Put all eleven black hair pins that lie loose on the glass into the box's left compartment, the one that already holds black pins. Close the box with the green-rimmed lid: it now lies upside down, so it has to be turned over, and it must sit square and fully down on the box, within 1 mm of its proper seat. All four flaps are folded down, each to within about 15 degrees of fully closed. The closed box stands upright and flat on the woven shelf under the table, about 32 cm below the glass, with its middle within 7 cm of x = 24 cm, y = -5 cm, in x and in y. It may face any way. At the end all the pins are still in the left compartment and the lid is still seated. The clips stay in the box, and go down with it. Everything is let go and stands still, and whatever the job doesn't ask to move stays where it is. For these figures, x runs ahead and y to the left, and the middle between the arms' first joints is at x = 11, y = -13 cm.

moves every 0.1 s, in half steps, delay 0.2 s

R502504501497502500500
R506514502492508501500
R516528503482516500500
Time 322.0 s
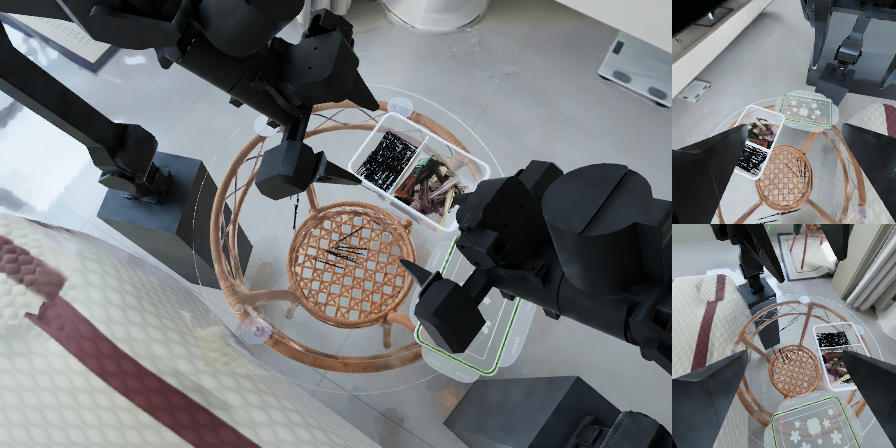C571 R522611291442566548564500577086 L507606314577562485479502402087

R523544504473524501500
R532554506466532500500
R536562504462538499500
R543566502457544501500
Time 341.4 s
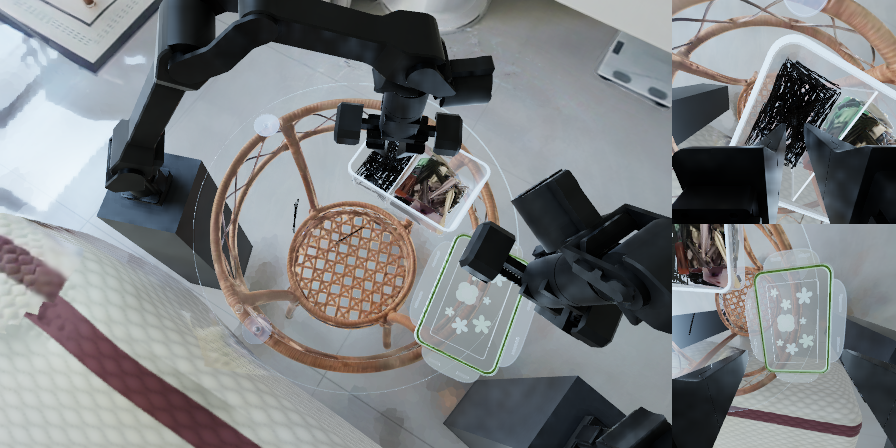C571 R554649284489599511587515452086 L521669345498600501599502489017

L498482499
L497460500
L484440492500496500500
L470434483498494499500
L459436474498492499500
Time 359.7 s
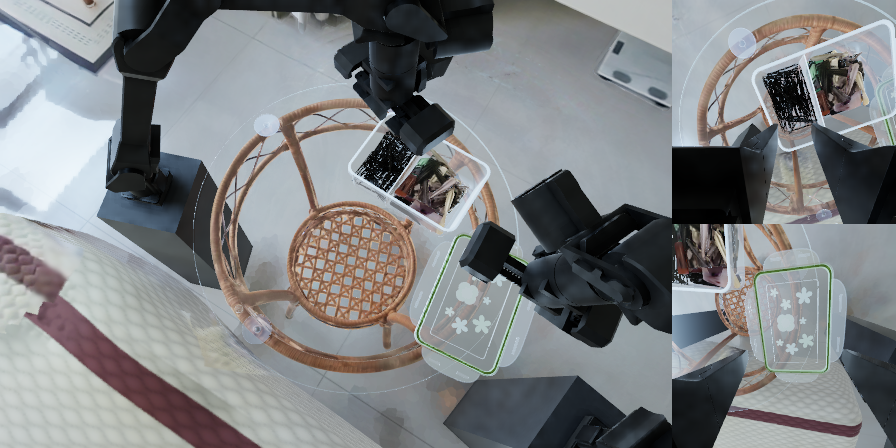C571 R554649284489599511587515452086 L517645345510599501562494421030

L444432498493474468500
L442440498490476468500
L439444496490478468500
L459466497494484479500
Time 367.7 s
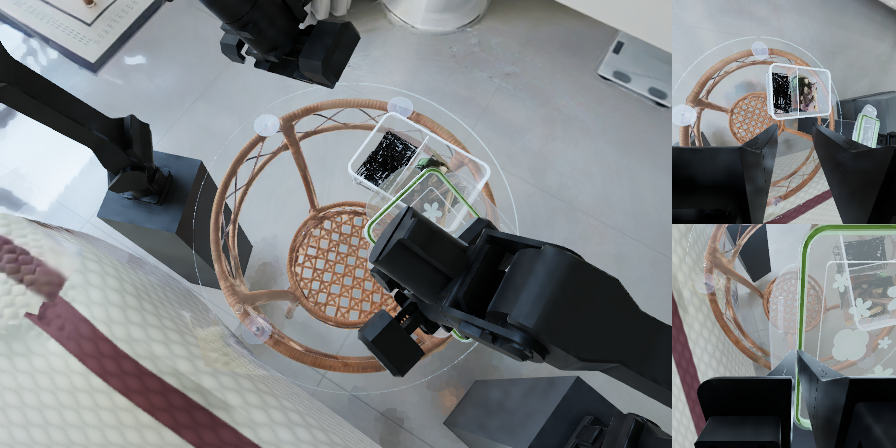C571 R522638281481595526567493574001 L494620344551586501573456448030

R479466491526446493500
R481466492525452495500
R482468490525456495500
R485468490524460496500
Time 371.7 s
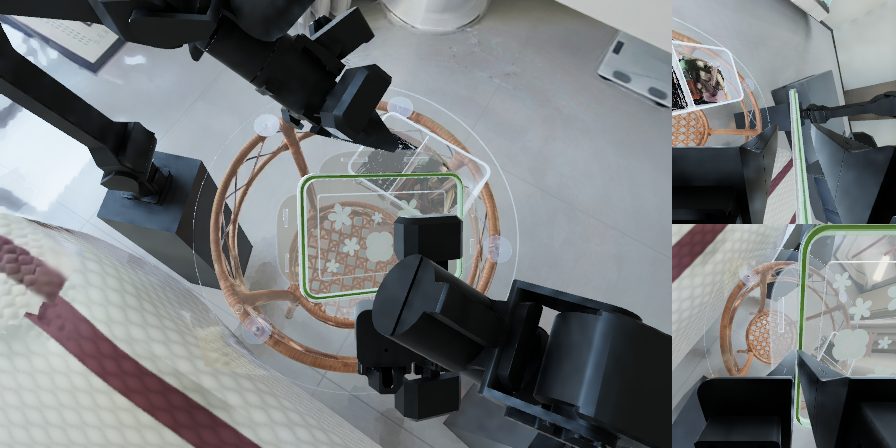C571 R514624277464584539496457590001 L513606314578556472536424447030

L505506494499500502469
L503502500500500500469
L500500500500500500484
hold
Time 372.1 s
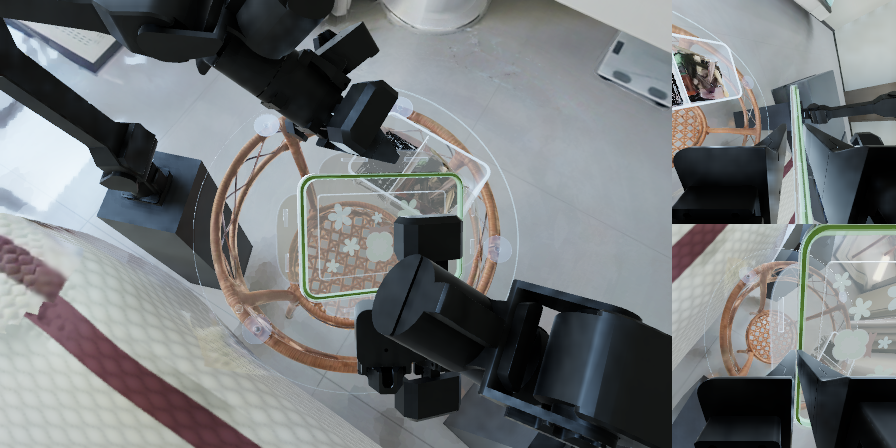C571 R514624277464585539496457590001 L514608312577557473538424447008

hold
hold
R500498500500500500530
R500500500500500500530
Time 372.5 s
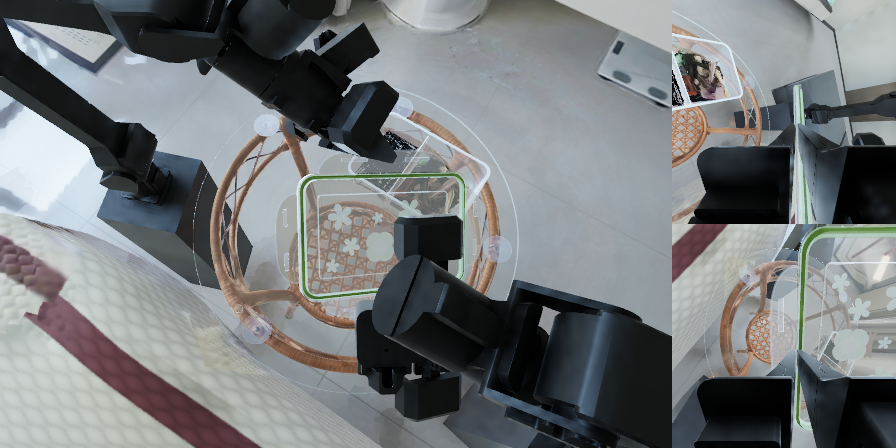C571 R514624277464585539496457590001 L514609312577557473538424447001

R500500500500500500523
hold
hold
hold
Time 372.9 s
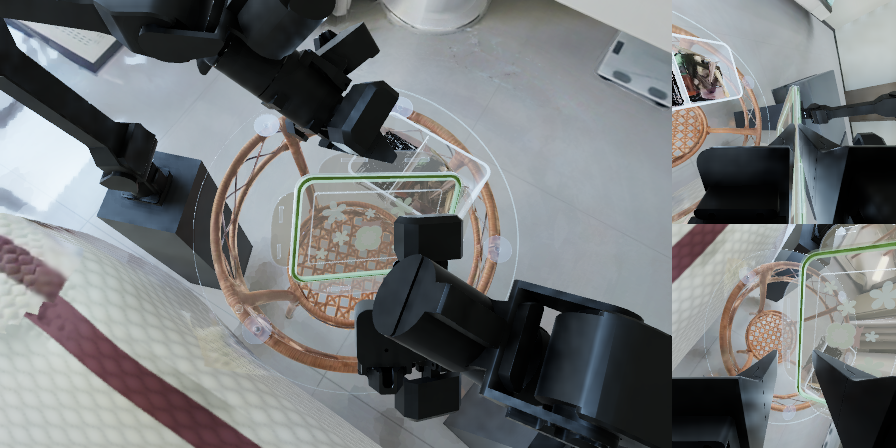C571 R514624277463584539496456590031 L514609312577557473538424447001

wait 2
R504490495
R509480492
R508480491
R511478491502502501540
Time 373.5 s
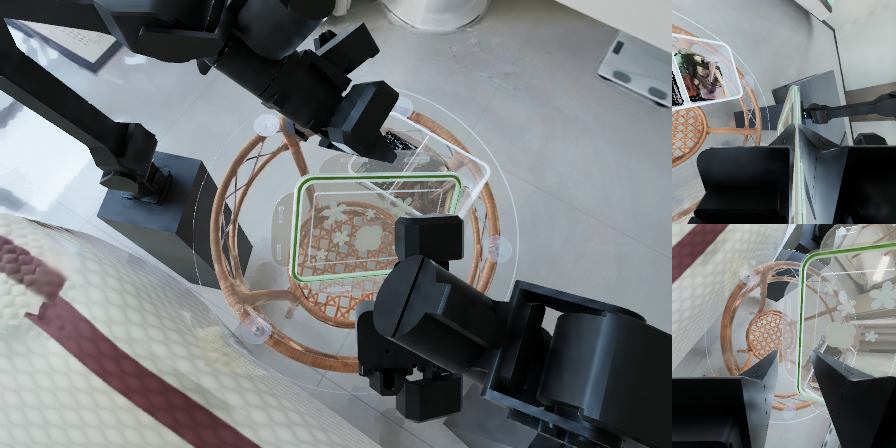C571 R515623277464585539496457590030 L514609312577557473538424447001

R512476489500502500540
R512474489500500500540
R512474489500500500521
R510476488500500500508
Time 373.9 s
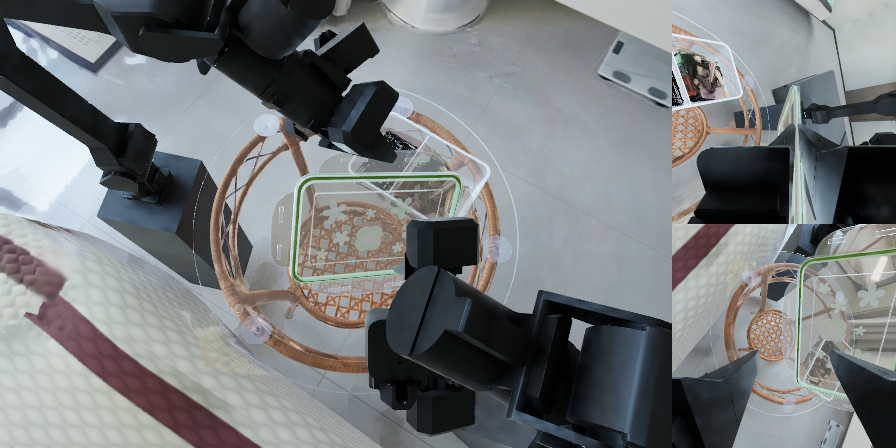C571 R517618275464584539496456590071 L514609312577557473538424447001

R510476488
R505484494
R505486494
R506484492
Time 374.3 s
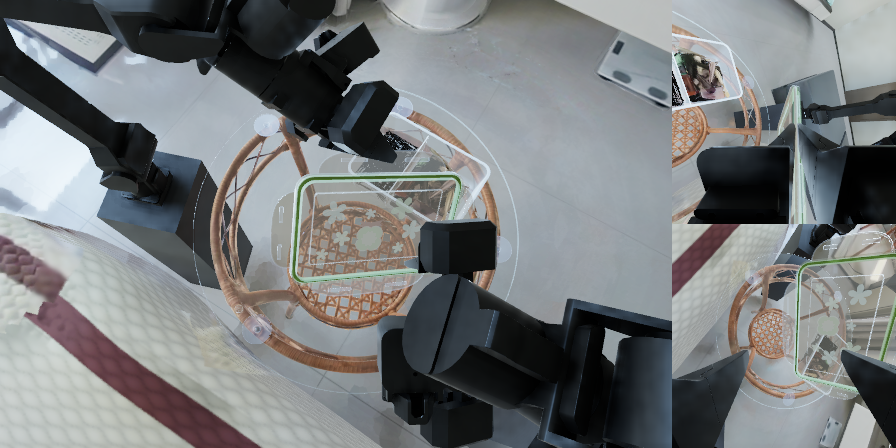C571 R519614272464585539496456590085 L514609312577557473538424447001

R508484494
R508486494
R505486494
R505486494
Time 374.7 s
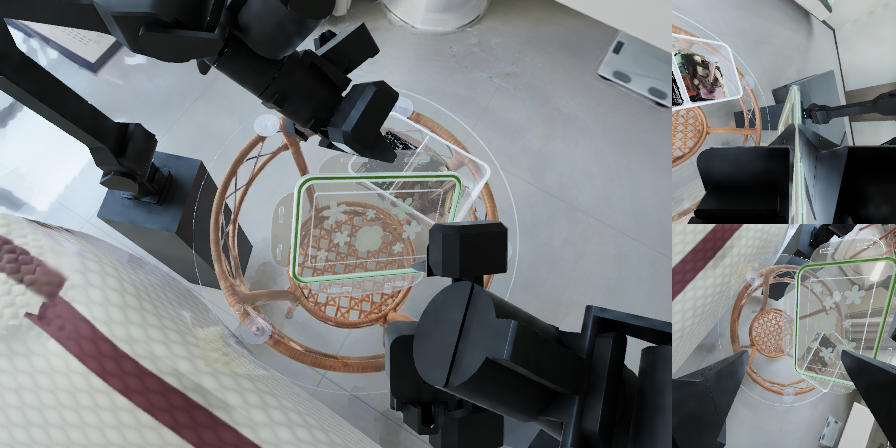C571 R520611271464585539496456590085 L514609312577557473538424447001

R505488494
R504490495
R505490497
R504492498
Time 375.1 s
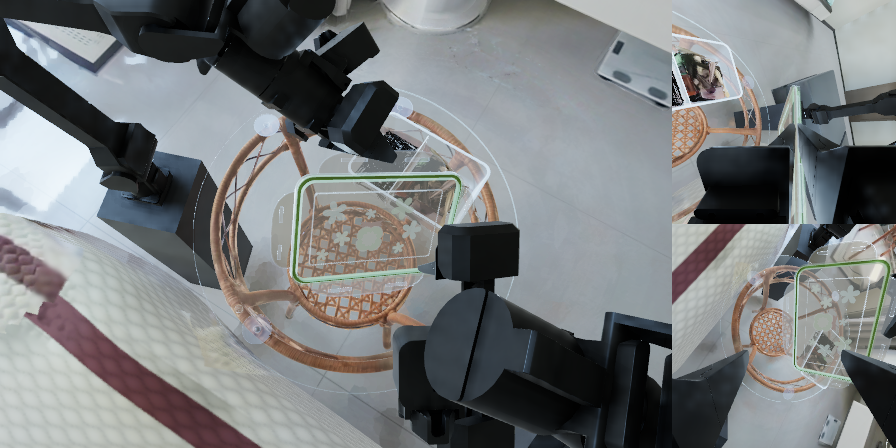C571 R521608270464585539496456590085 L514609312577557473538424447001

R504492498
R504492495
R504492495
R503492497
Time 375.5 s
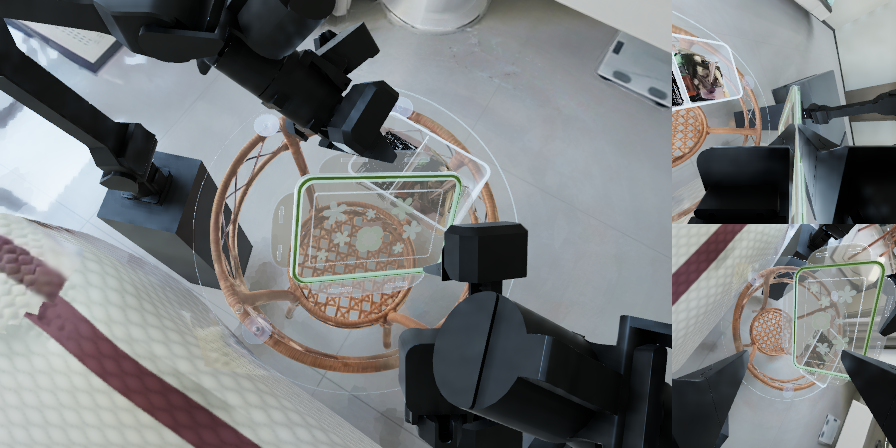C571 R522607269464585539496456590085 L514609312577557473538424447001

R504492498
R503490497
R503490497
R504492495
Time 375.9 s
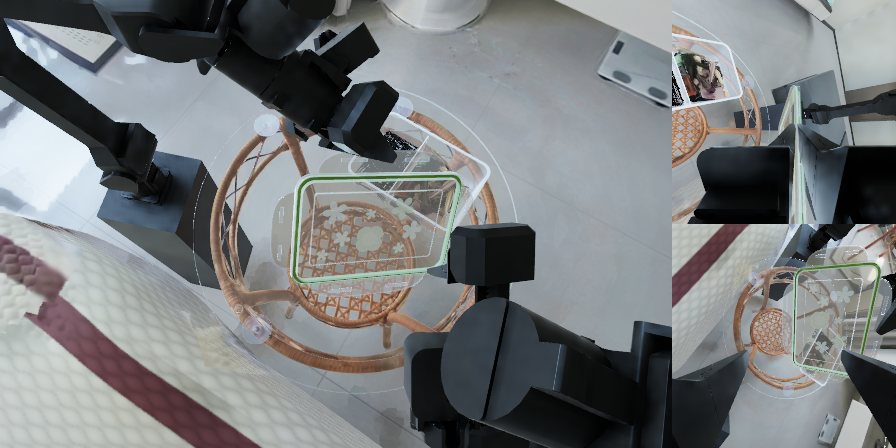C571 R522605269464584539496456590085 L514609312577557473538424447001

R503494497
hold
hold
hold
